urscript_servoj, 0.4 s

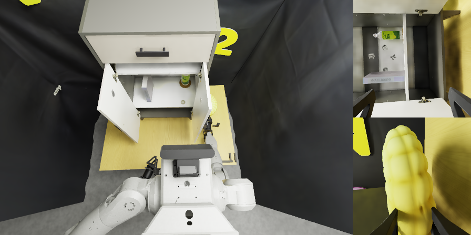R joints 0 -4 3 55 -98 4 27, 599 -249 121, 99 -8 -15, -15 2 -99, 34. L joints -53 50 -24 -116 -67 18 -37, 202 189 320, 90 -43 -10, -9 4 -100, 86. Camera 60 31 1607, 33 0 -94, -2 -100 -1
servoj([0.0029, -0.0631, 0.0574, 0.9599, -1.7022, 0.0655, 0.4740]) # right
rq_move(158) # right
servoj([-0.9191, 0.8666, -0.4144, -2.0309, -1.1664, 0.3062, -0.6471]) # left
rq_move(13) # left

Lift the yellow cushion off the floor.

servoj([-0.0289, -0.0619, 0.0583, 0.8955, -1.7017, 0.0611, 0.4789]) # right
rq_move(205) # right
rq_move(11) # left
